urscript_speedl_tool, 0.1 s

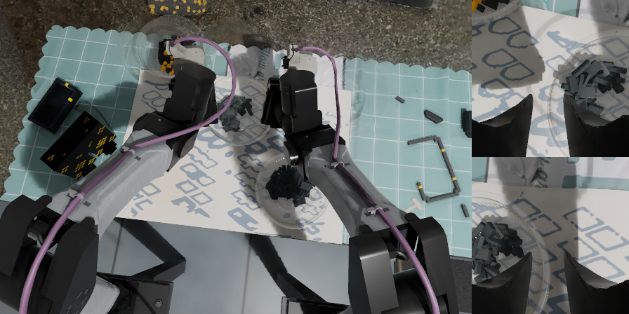R 85 712 290, -15 66 73, 98 20 2, 34. L -74 701 285, 8 72 69, 99 -12 1, 32. Camera 771, 0 97 23, 100 0 0

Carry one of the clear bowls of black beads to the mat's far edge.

speedl(in_tool([-0.004, 0.002, 0.003, 0.00, 0.00, 0.00]), a=5) # right
rq_move(155) # right
speedl(in_tool([0.000, 0.000, -0.005, 0.00, 0.00, 0.00]), a=5) # left
rq_move(156) # left
